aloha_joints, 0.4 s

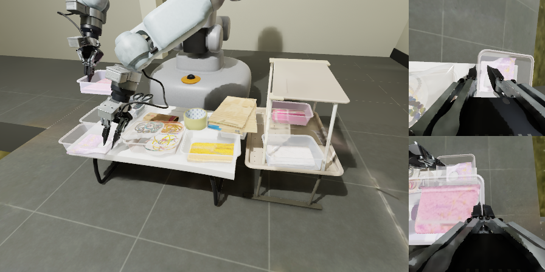R joints 12 14 -69 122 116 -19 50, 444 -288 158, 50 0 -86, -2 -100 -1, 3. L joints 166 87 -99 -53 -147 11 -35, 632 -116 36, 38 -28 -88, 4 -95 32, 23. Camera 1086 309 450, -79 -20 -58, -24 97 -1
[2.892, 1.522, -1.735, -0.926, -2.565, 0.184, -0.607, 0.25, 0.218, 0.250, -1.209, 2.131, 2.016, -0.328, 0.874, 0.03]

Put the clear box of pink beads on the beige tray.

[2.767, 1.365, -1.766, -1.279, -2.607, 0.084, -0.754, 0.27, 0.218, 0.250, -1.209, 2.131, 2.016, -0.328, 0.874, 0.00]
